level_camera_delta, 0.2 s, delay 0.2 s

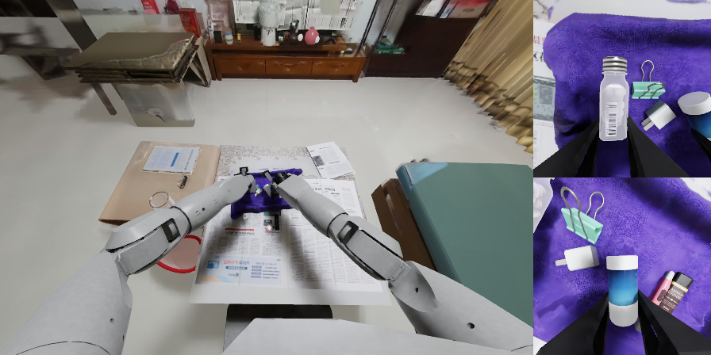R 29 883 504, -20 94 27, 80 0 61, 34. L -107 865 507, -5 94 33, 99 1 12, 31. Base. Camera 915, 0 83 56, 100 0 0

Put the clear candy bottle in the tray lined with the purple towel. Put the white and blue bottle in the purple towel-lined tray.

R500500500500500500466 L500498502500500500469
